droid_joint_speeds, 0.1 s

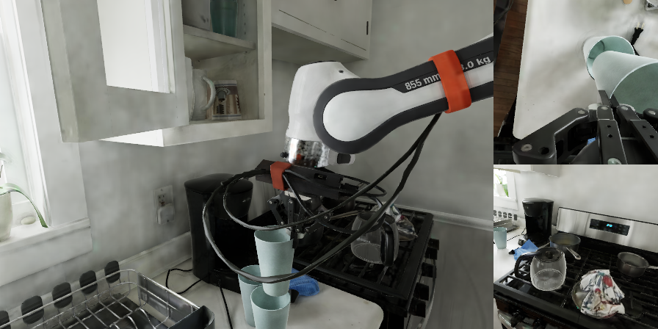R joints -11 -26 32 -133 13 117 85, 428 196 271, 13 2 -99, 93 35 13, 3. Camera 91 625 538, 73 -66 -19, -67 -74 -2

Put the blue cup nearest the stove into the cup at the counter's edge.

[0.00, 0.11, 0.06, -0.25, 0.00, 0.36, 0.01, 1.00]
